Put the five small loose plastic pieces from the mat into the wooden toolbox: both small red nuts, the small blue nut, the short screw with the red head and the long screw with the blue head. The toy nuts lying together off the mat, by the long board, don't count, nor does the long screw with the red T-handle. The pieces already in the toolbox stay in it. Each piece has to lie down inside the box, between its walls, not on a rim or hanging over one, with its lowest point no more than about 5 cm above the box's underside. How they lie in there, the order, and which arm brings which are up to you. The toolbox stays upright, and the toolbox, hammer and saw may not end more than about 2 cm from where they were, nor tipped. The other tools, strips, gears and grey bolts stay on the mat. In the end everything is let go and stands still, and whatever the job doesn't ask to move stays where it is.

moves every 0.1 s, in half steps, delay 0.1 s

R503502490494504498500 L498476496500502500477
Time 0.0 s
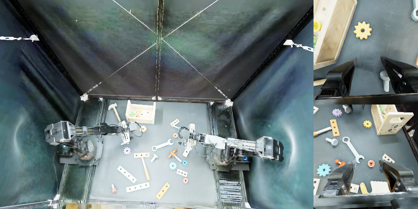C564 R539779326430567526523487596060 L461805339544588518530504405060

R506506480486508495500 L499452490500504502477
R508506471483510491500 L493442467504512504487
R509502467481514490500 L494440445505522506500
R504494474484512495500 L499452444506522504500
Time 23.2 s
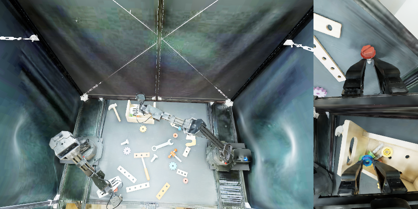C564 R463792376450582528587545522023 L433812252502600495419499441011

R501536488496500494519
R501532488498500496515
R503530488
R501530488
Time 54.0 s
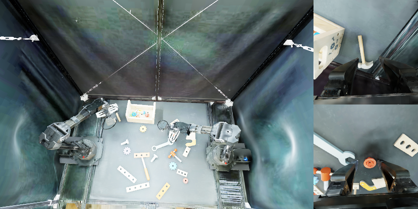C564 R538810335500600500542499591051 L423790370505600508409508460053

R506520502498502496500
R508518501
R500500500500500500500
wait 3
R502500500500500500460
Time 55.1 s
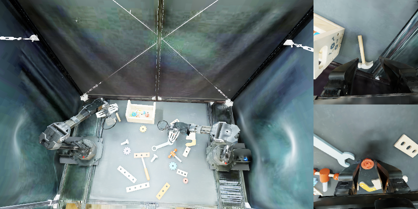C564 R537811336501600501542499591031 L423790370505600508409508460053

R502502498498500498470
R502488498
R502478500
R500448502
R494424504
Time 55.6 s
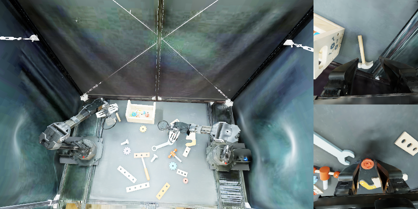C564 R539809335503600500542499591031 L423790370505600508409508460053

R481408513504488506490
R468402520504478506490
R453416530505468508490
R445434536507462509490
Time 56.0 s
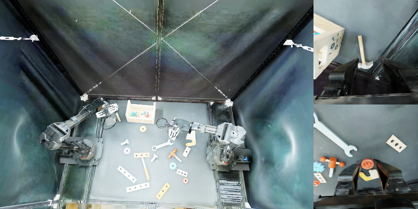C564 R535795337500600501533499594031 L423790370505600508409508460053

R441446539507458511490
R442456542507458509490
R442458542507458507490
R442458544509458507490
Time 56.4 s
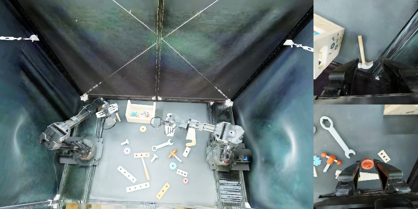C564 R525786342494600504506497600031 L423790370505600508409508460053

R442456542509458507490
R442456542509458507490
R442456544509460507490
R442456544511460507490
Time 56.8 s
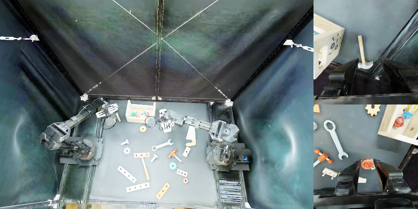C564 R515780348489599506478491597031 L423790370505600508409508460053

R442458544513460507490
R442462544514458505490
R442466544514460505490
R444468544514460505490
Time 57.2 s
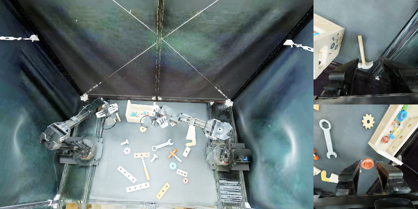C564 R505774354484598510452484586031 L423790370505600508409508460053

R444472544514460505490
R444472544514460505490
R444474544516460505490
R444478542516460505490
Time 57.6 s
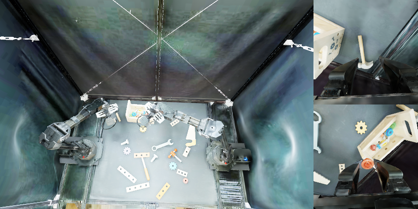C564 R494771360479597512431476568031 L423790370505600508409508460053

R444490542516460505490
R446498544516460505490
R446508544517462507490
R448514542519464508490
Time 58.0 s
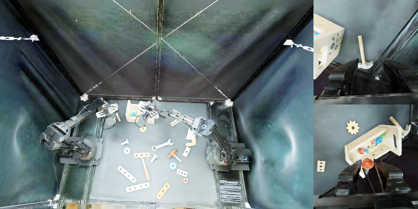C564 R484771366474595515416470544031 L423790370505600508409508460053

R446518542523464512490
R449518540525466514490
R467504531517480511490
R476508528513486507490
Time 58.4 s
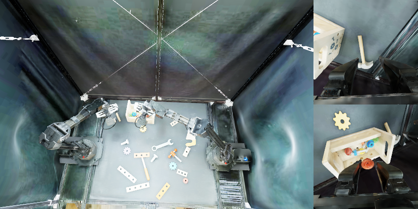C564 R475776371465592519410461520031 L423790370505600508409508460053

R480516526512486505490
R482510523510488505490
R488504519508494505490
R493506515504496504490
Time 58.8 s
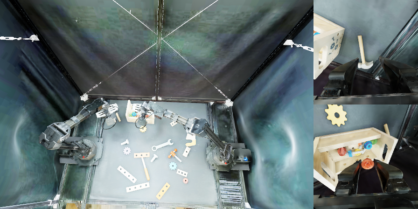C564 R471781373462590521409459509031 L423790370505600508409508460053

R495508514
R499508514502498500490
R501506510
R503504510
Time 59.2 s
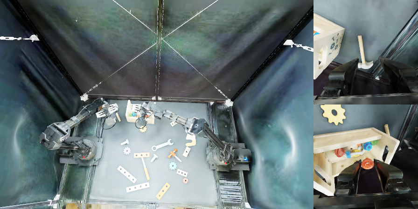C564 R470784374461590521409459506031 L423790370505600508409508460053

R501498510
R501502510
R503504510
R505504508500502498490
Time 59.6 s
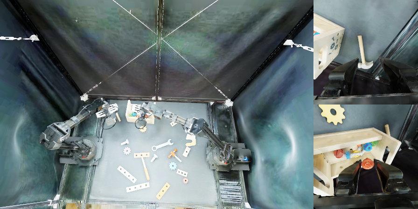C564 R469785375460589522409458505031 L423790370505600508409508460053

R507502509
R505498508
R503492508
R503488508
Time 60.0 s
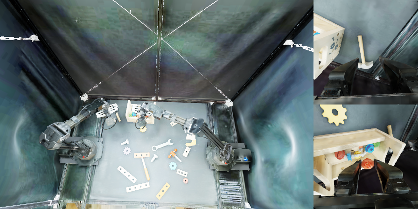C564 R470787375462590521409460506031 L423790370505600508409508460053

R501484508
R501484508
R501484508
R501484508
R501484508
R501484508
R501484508
R501484508
R501486508
R500488504
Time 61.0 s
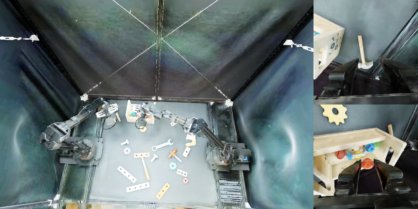C564 R470787375462590521408460506031 L423790370505600508409508460053

R500490502
R500492500
R500492500
R498492498
R500492500
R498492498
R500492500
R498492498
R498492498
R498494498
R500494500
R498506498500498500490
R498518494498498498490
R497536490496498496490
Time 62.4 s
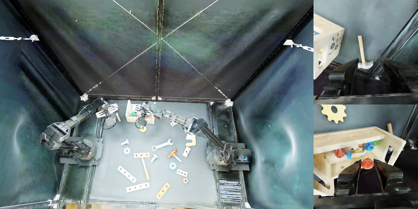C564 R470787376462590522409460506031 L423790370505600508409508460053

R497552490496500494490
R497554490496500494490
R497546490496498494490
R499536490
